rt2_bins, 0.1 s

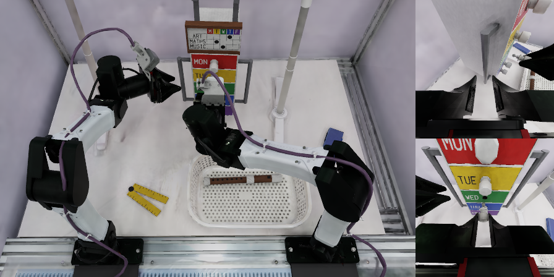R 361 -1 236, 98 -6 -18, -6 -100 1, 23. L 440 113 240, 48 -87 -12, -87 -49 0, 37. Camera -175 0 944, 51 2 -86, 0 -100 -2

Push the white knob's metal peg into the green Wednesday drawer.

0 130 127 128 128 128 128 255 130 124 128 128 128 128 147
